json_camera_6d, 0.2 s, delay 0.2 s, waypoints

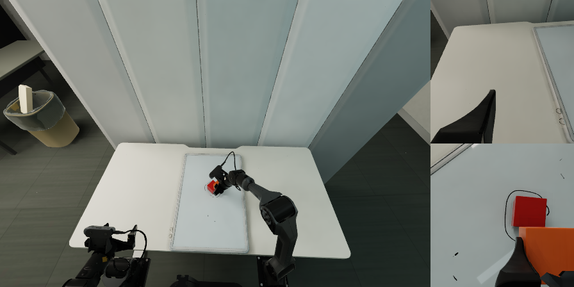R 25 230 962, -32 39 86, 65 -58 50, 50. L -357 319 662, -1 -29 96, 100 8 4, 100. Camera 1000, 0 -65 -76
{"right": {"position": [0.025, 0.230, 0.962], "rotation": [-0.694, -0.717, 0.069, 0.647, -0.578, 0.497], "gripper": 0.050}, "left": {"position": [-0.357, 0.319, 0.662], "rotation": [0.086, -0.954, -0.286, 0.996, 0.079, 0.036], "gripper": 0.100}}

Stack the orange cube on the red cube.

{"right": {"position": [-0.004, 0.214, 0.977], "rotation": [-0.649, -0.752, 0.111, 0.702, -0.537, 0.467], "gripper": 0.045}, "left": {"position": [-0.357, 0.319, 0.662], "rotation": [0.086, -0.954, -0.286, 0.996, 0.079, 0.036], "gripper": 0.100}}
